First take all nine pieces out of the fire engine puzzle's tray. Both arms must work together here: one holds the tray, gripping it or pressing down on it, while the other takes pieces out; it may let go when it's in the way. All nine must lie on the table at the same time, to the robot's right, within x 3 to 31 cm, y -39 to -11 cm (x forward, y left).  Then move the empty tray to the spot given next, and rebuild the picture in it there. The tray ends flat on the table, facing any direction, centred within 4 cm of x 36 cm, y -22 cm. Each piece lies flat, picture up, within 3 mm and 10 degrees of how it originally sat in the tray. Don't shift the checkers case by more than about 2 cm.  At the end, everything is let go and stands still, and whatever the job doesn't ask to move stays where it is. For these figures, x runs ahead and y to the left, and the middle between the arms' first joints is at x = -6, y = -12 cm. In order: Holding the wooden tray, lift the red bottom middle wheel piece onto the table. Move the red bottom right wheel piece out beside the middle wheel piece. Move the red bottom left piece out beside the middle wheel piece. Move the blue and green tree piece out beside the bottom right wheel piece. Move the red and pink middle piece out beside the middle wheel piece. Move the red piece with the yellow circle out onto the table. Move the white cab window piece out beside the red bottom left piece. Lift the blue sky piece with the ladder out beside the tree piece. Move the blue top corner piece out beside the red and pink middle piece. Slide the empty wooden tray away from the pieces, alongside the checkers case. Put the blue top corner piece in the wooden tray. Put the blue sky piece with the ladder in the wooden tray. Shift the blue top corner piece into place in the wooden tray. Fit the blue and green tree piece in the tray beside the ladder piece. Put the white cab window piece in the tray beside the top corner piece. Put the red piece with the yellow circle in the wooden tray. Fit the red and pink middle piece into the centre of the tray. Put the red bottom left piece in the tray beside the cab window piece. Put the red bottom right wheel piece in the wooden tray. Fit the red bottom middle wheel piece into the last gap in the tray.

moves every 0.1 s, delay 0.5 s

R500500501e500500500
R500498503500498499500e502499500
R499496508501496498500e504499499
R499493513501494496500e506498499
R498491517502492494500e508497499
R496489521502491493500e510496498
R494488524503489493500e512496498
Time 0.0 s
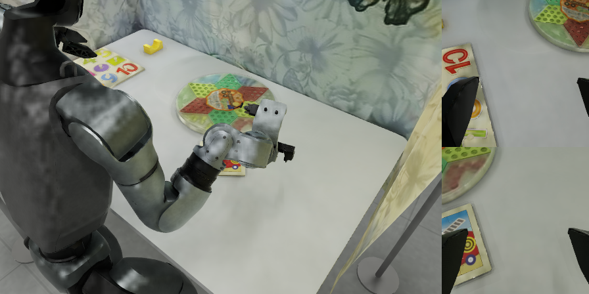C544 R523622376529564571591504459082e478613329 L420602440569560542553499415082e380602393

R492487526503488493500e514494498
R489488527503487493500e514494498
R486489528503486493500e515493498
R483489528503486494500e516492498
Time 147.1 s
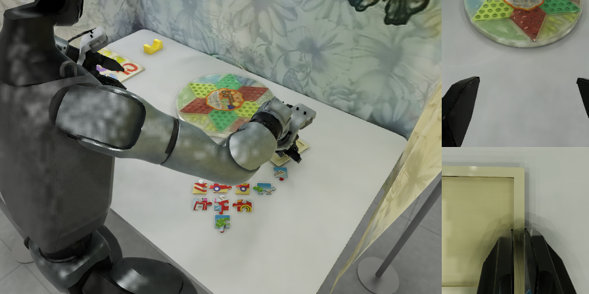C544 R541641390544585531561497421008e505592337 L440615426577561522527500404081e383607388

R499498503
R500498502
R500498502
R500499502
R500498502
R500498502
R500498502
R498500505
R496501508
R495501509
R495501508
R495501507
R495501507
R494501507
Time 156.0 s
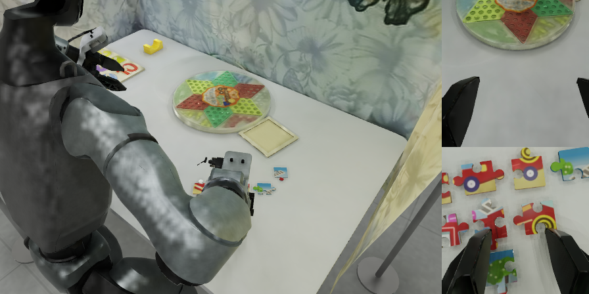C544 R504638349509585552599500483043e494572291 L440615426577561522527500404081e383607388

R499504492
R498506490
R497507488
R497508488
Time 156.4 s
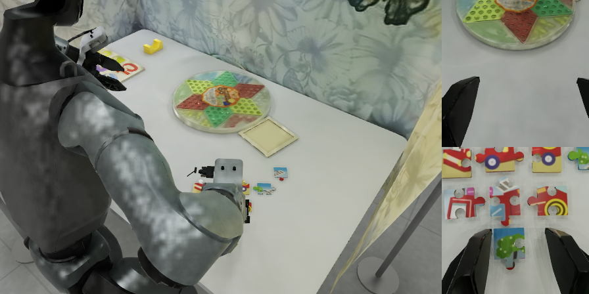C544 R501637346505583555600498493043e492568289 L440615426577561522527500404081e383607388

R497507489
R498505491
R499504493
R499503493
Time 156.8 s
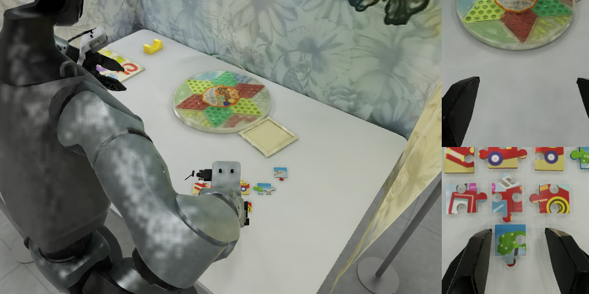C544 R501638345505582556600498494043e491568289 L440615426577561522527500404081e383607388

R500503493
R500502494
R501502495
R501502495
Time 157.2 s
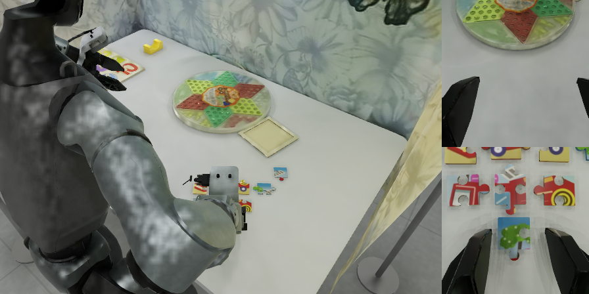C544 R500639343505582556600498494043e490569288 L440615426577561522527500404081e383607388

R500502495
R500502494
R500502494
R500502495
R501502495
R501502495
R500502495
R500502495
R500502495
R500502495
R500502494
R500502496
R501502496
R501501497
R500502496
R500501496
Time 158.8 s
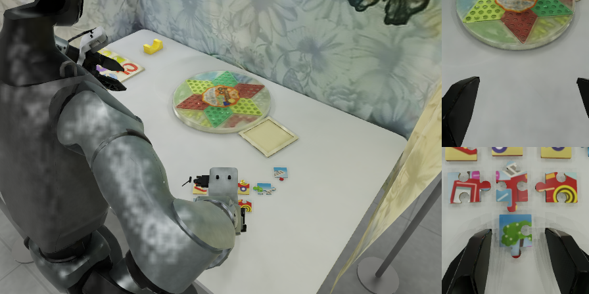C544 R500639343505583556600498494043e490569288 L440615426577561522527500404081e383607388

R500501496
R501501497
R501501498
R501501497
R499505496
R498509495
R498510493
R499509491
R499505493
R500503496
R500502496498500500480
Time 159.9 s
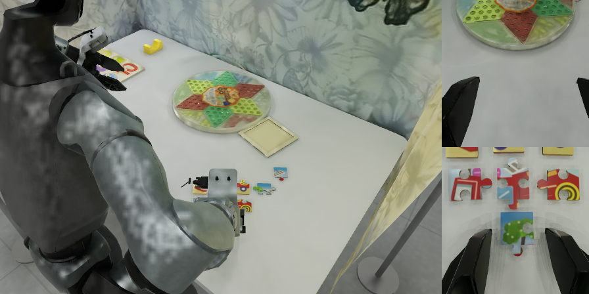C544 R499641343505583556600498494043e490569288 L440615426577561522527500404081e383607388

R500502495498500500480
R499502495498500500490
R500502496
R500502496
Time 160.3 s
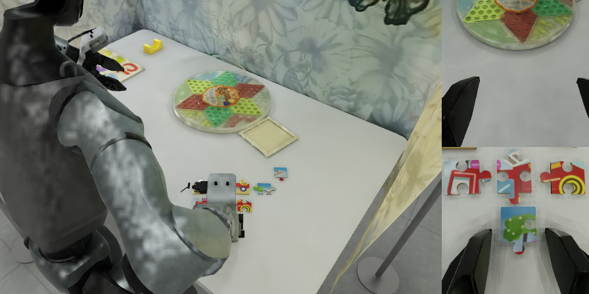C544 R499642342506583556600498493043e489571287 L440615426577561522527500404081e383607388

R499502495
R499502495498500500506
R500502496
R500500497
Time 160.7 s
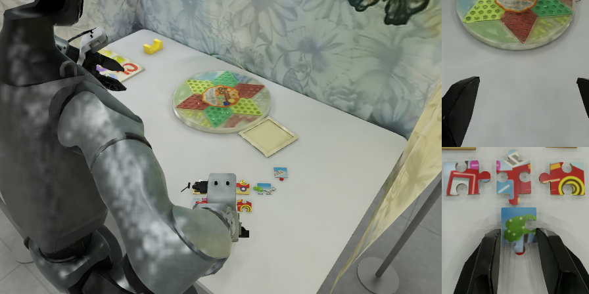C544 R499642342506583556600497494028e489570287 L440615426577561522527500404081e383607388

R500498498
R500493498
R500489498
R504488505500506500500
R508487515501510500500
R512492524499513501500
R514497530499513501500
R512502530497514502500
R505507514495511504500
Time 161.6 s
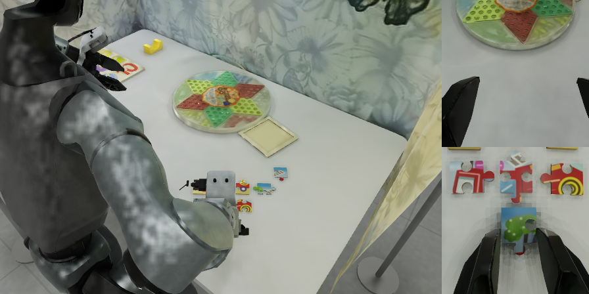C544 R499639342506583555600497493028e491569288 L440615426577561522527500404081e383607388

R505509514495511504500
R511508519496512503500
R513505528497513502500
R509507515495510503500
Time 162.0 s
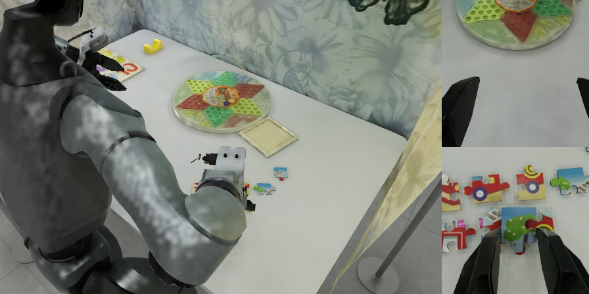C544 R505635356516581557598495479028e495574293 L440615426577561522527500404081e383607388

R510507515495511503500
R514505522496512501500
R516504530498513501500
R513505518497510501500
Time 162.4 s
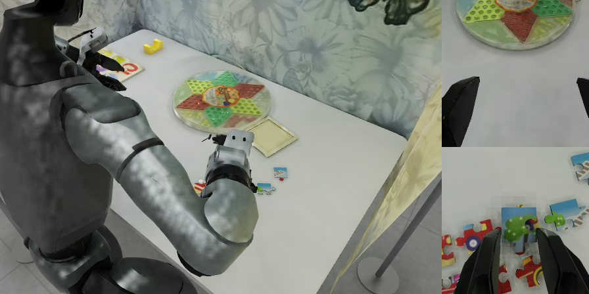C544 R509635367522581554594497467028e499583300 L440615426577561522527500404081e383607388

R514505518497511501500
R516502525498512501500
R518501533499514501500
R515502520498511500500
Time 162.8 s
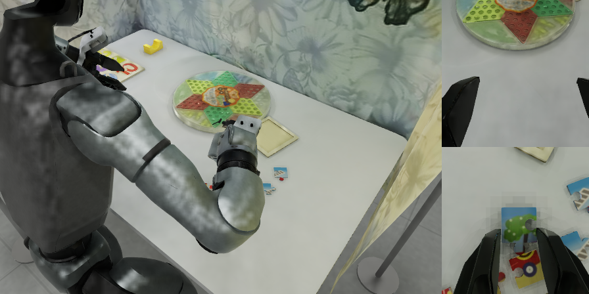C544 R512636377526582550590498456028e502591311 L440615426577561522527500404081e383607388

R515502521498511500500
R517500527499512500500
R519499535500514500500
R518501522499511499500
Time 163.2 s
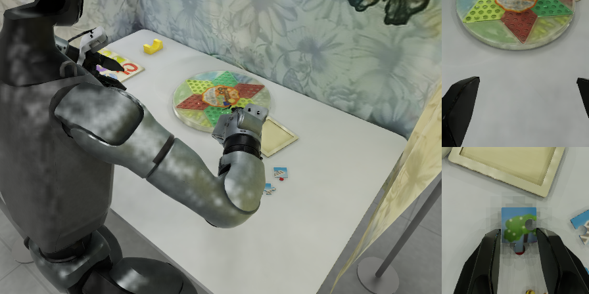C544 R517636388532583546584498445028e503595323 L440615426577561522527500404081e383607388

R519501520498511499500
R518499522499510499500
R516498524500510499500
R516500517500509498500
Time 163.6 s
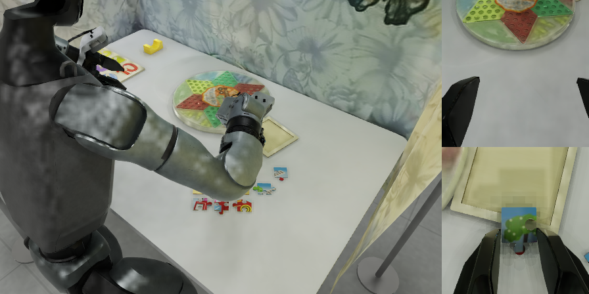C544 R520637399535584541576499435028e502595336 L440615426577561522527500404081e383607388

R514499514500507498500
R512498512500506498500
R510499510500504498500
R508501508500503498500
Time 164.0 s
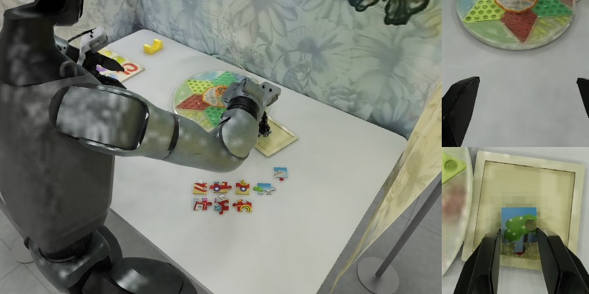C544 R524637407540585535568498427028e500593347 L440615426577561522527500404081e383607388

R508501507500502498500
R507500507
R508500507500502498500
R507499506500502498500
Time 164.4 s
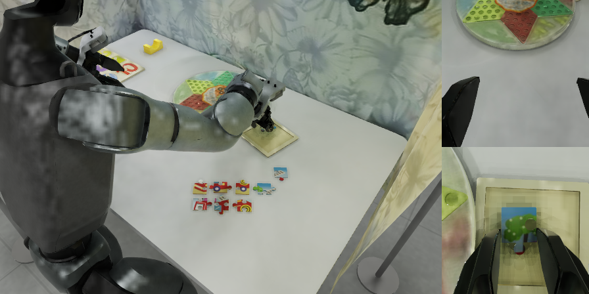C544 R527638412542585532563498423028e498589355 L440615426577561522527500404081e383607388

R507498503500502497500
R507496501500501497500
R505495502
R504495502
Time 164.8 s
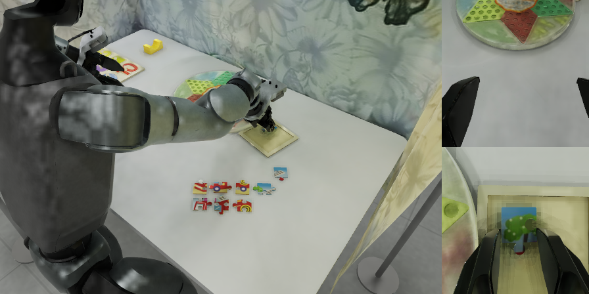C544 R528640414542585532562499421028e496587359 L440615426577561522527500404081e383607388

R504494502
R504494502
R503495502
R504495502
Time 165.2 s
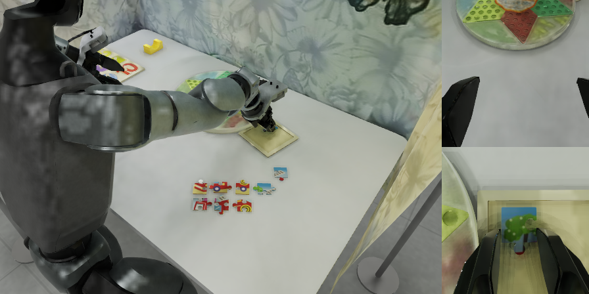C544 R529641414543585531560498420028e494585362 L440615426577561522527500404081e383607388

R504494502
R504495501
R504494502
R504495502
R504495501
R504494502
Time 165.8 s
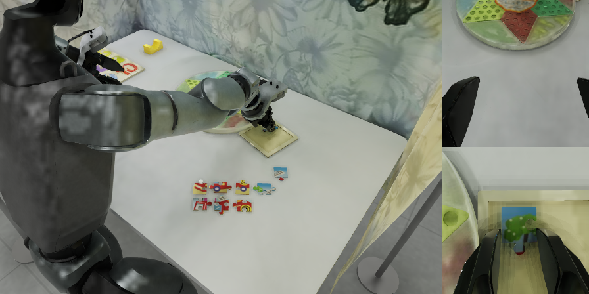C544 R529641414543585531560499420028e494585362 L440615426577561522527500404081e383607388

R504494502
R504495501
R504495502
R504495502
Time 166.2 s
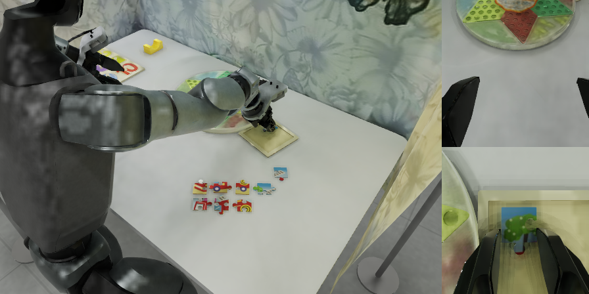C544 R528641414543585531560499420028e494585362 L440615426577561522527500404081e383607388

R505495501
R504494502
R504494502
R504494502
R504494502
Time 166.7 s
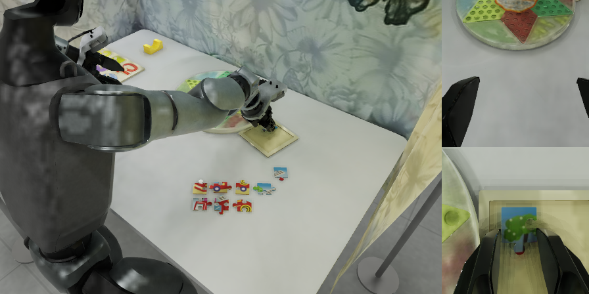C544 R528641414543585531560499420028e494585362 L440615426577561522527500404081e383607388

R504494502
R503495502
R504496502
R505498502
R506500501
R504501501
R504500500
R503500499
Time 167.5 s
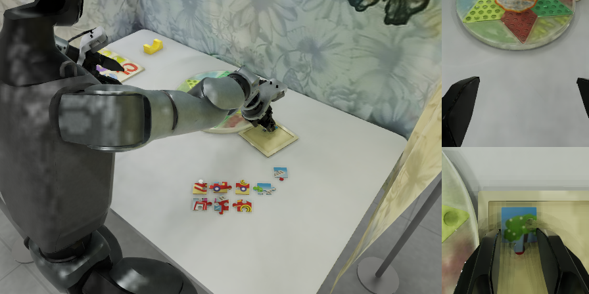C544 R528641415543585531561498421028e493584363 L440615426577561522527500404081e383607388

R502500499499500499514
R502499499499500499507
R503500498
R503500498
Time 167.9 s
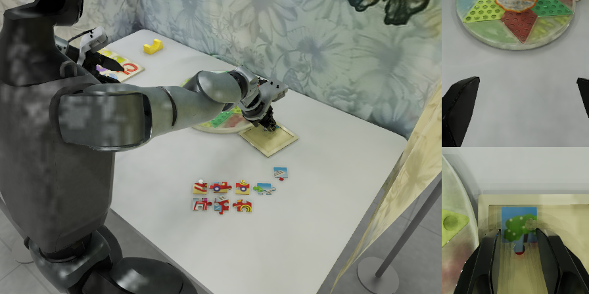C544 R529641415544584532560499420028e491583365 L440615426577561522527500404081e383607388

R502499498
R502500498
R502500498
R502497498
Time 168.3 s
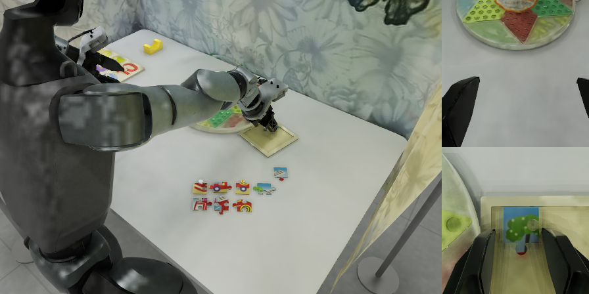C544 R529641415543584532561499420035e491582365 L440615426577561522527500404081e383607388

R502495498
R501492497
R501488496e518513478
R503483489501500498508e527523462
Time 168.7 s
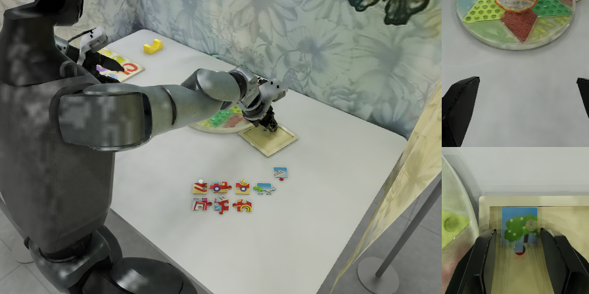C544 R529641415543584532561499420035e491583365 L440615426577561522527500404081e383607388

R499475488503498498508
R494479488503489500505
R495487484503482501500
R497494479502478501500
R495497479502476501500
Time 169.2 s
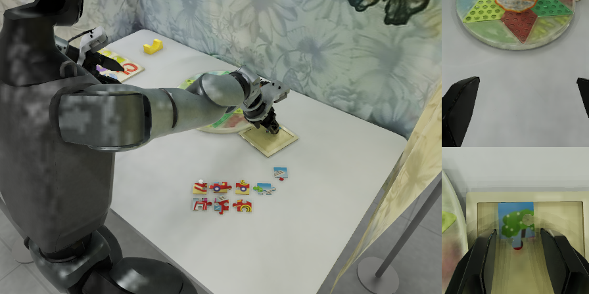C544 R531641410545585527559495419038e495585360 L440615426577561522527500404081e383607388

R495498478502476501500
R498498477502477500500
R499499476501477500500
R500499476501477499500
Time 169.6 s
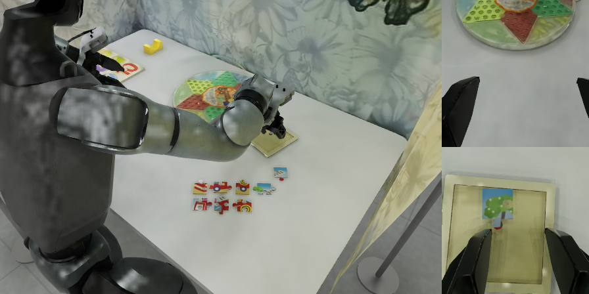C544 R531637402540584535571495430042e503590345 L440615426577561522527500404081e383607388

R501499476502477499500
R501499476502478499500
R502498485502486499500
R503497488502488499500
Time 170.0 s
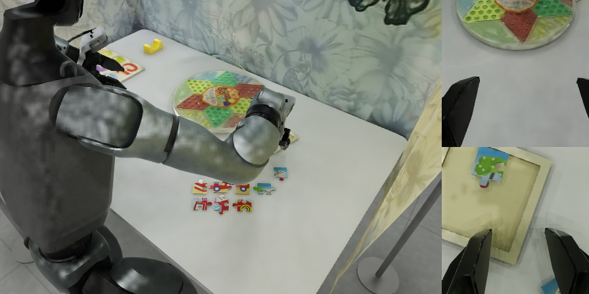C544 R530638392526585546588498453042e507587332 L440615426577561522527500404081e383607388

R504498487502488499500
R507498483501488498500
R506497488501492498500
R507499491501497498500
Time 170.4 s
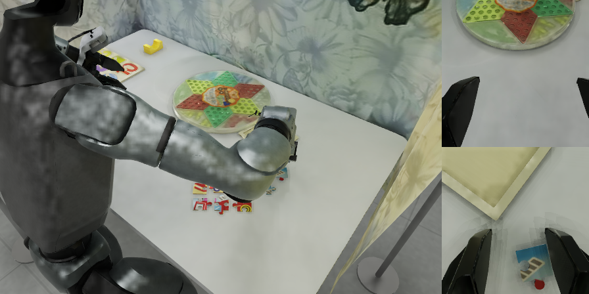C544 R530638383514585551597498477042e509583323 L440615426577561522527500404081e383607388

R506501492
R507502492
R508501492
R508501493
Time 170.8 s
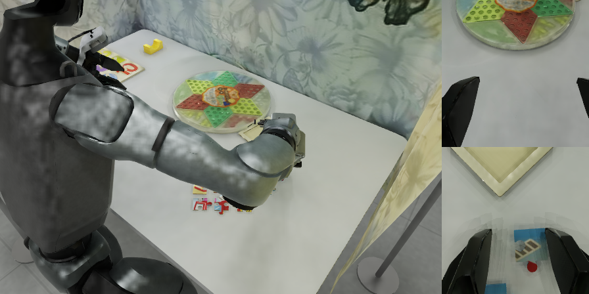C544 R530639379505584554600499491042e509582320 L440615426577561522527500404081e383607388

R508501492
R508499494
R508497496
R508497497
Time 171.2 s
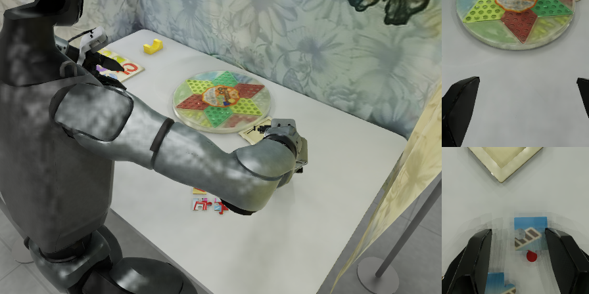C544 R529640376504584554600499493042e509581318 L440615426577561522527500404081e383607388

R508497497
R508497497
R507497497
R508497498
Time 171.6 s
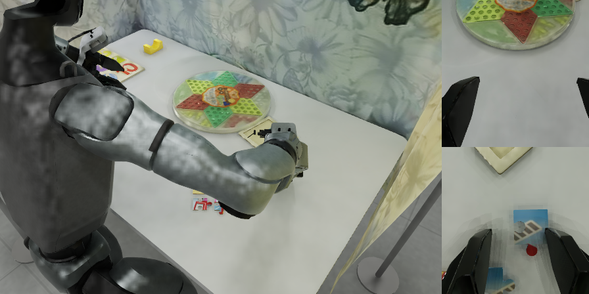C544 R529641375505584554600499493042e508582317 L440615426577561522527500404081e383607388

R506497499
R506497499
R505497500
R504497500
R505497500
R505497500
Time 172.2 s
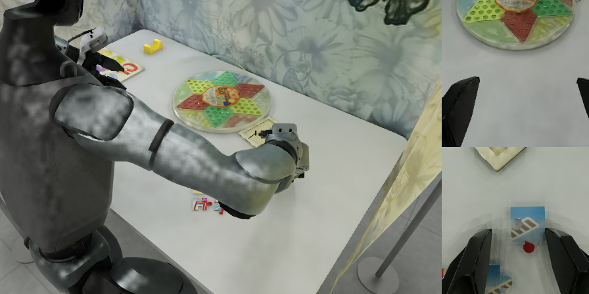C544 R530641374505584554600499492042e508582317 L440615426577561522527500404081e383607388

R505497500
R505497500
R505497500
R504497500
R502498500
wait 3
R502502500
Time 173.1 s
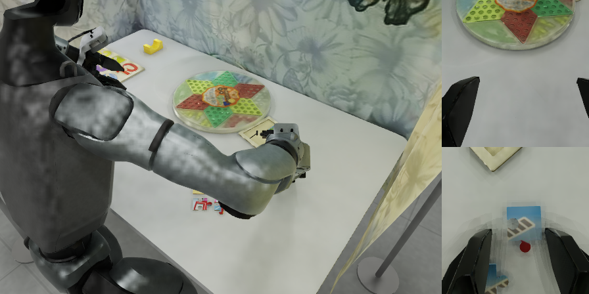C544 R531641374506584554600498492042e508582317 L440615426577561522527500404081e383607388

R504504500500499500500
R503506498
R500507498
R497505500
R497505499
R497503499500499501481
R497503500500499501481
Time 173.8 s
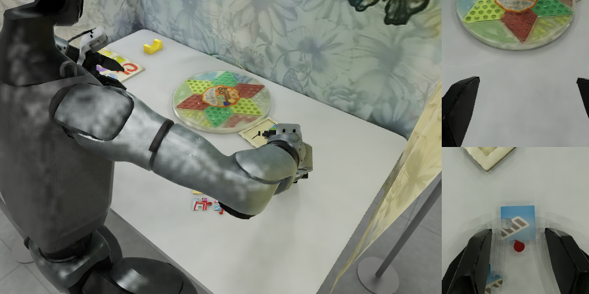C544 R533641374507584554600497491042e508582317 L440615426577561522527500404081e383607388

R498503500499500501490
R498503499
R498503499
R497503500
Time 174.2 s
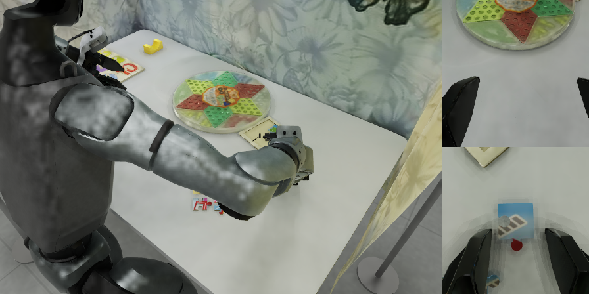C544 R533642374507583555600497492034e508582317 L440615426577561522527500404081e383607388

R497503500499500501506
R497503499
R498500501
R499497503
R499493502
R499489502
R499487509501504501500
R500485519501509501500
